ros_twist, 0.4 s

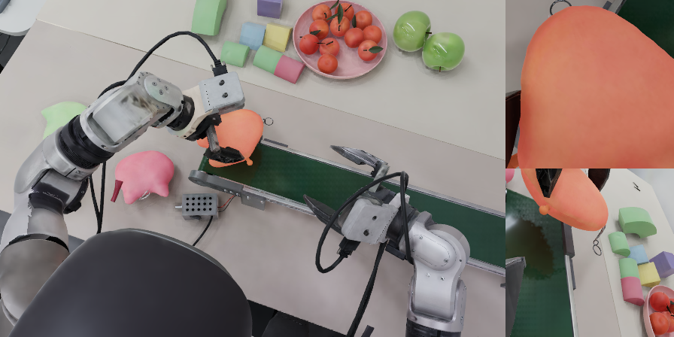R 284 -80 197, 33 90 -30, 81 -10 58, 74. L 326 74 143, 30 -53 -79, -83 -56 6, 82. Camera 73 -52 733, 33 12 -94, 34 -94 0

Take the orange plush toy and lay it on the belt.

right_twist: {linear: {x: -0.008, y: 0.007, z: -0.011}, angular: {x: -0.10, y: -0.29, z: 0.08}}
right_gripper: {position: 0.074}
left_twist: {linear: {x: -0.043, y: -0.098, z: 0.020}, angular: {x: -0.05, y: 0.03, z: -0.12}}
left_gripper: {position: 0.072}
